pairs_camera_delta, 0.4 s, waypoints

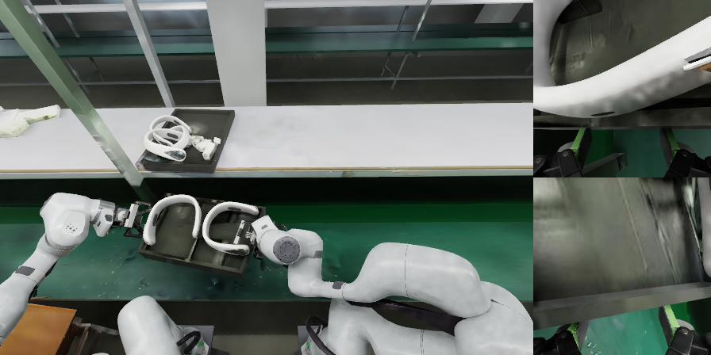R -32 249 873, -26 18 95, 29 -92 25, 79. L -475 194 906, 64 33 69, -9 93 -36, 78. Camera 1078, -2 -66 -75

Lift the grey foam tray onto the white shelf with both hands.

R: position x=-32 y=-44 z=-80 rotation rx=-1.2 ry=-10.9 rz=-4.5 grip=-1 | L: position x=+49 y=-17 z=-80 rotation rx=-1.6 ry=+2.8 rz=-1.4 grip=+1
